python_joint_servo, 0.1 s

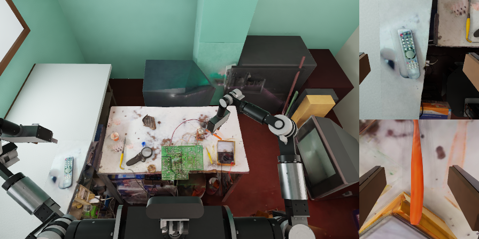R joints 18 89 -41 -50 131 73 -5, 605 -258 76, 0 0 -100, 66 -75 0, 49. L joints -35 43 -37 -100 -120 135 -71, 345 546 422, 28 0 -96, 1 -100 0, 74. Camera -83 3 1212, 56 -3 -83, -1 -100 2
right.servo_j([0.311, 1.558, -0.718, -0.874, 2.289, 1.281, -0.086])
right.gripper.move(0.049)
left.servo_j([-0.613, 0.751, -0.642, -1.749, -2.088, 2.357, -1.241])
left.gripper.move(0.074)

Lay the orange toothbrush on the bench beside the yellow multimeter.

right.servo_j([0.295, 1.559, -0.726, -0.882, 2.284, 1.258, -0.054])
right.gripper.move(0.046)
